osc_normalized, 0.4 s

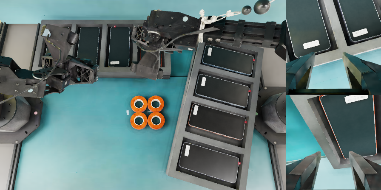R 210 -42 131, 32 -10 -94, 26 96 -2, 36. L 144 193 145, 65 -21 -73, -28 -96 3, 35. Camera -136 5 694, 29 1 -96, 0 -100 -1

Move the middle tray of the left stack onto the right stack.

[0.265, 0.227, -0.044, -0.012, 0.002, 0.284, -0.19, -0.020, 0.229, -0.047, -0.016, -0.015, 0.280, -0.21]
